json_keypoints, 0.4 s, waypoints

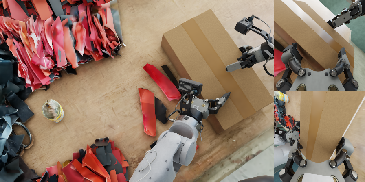R 468 -353 110, 18 69 -70, 36 -71 -60, 121. L 419 -255 97, 60 -75 -27, -63 -66 42, 121. Camera 233 65 1119, 24 -9 -97, -34 -94 0
{"right": {"points": [446.4, -435.2, 194.0, 442.4, -302.7, 151.9, 493.6, -402.6, 67.3]}, "left": {"points": [346.4, -165.0, 129.2, 374.6, -301.2, 126.2, 462.9, -209.0, 67.3]}}

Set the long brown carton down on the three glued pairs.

{"right": {"points": [445.1, -429.7, 194.1, 440.8, -297.2, 152.2, 492.1, -396.9, 67.4]}, "left": {"points": [347.3, -161.7, 127.9, 376.7, -297.1, 123.6, 463.5, -205.2, 66.0]}}
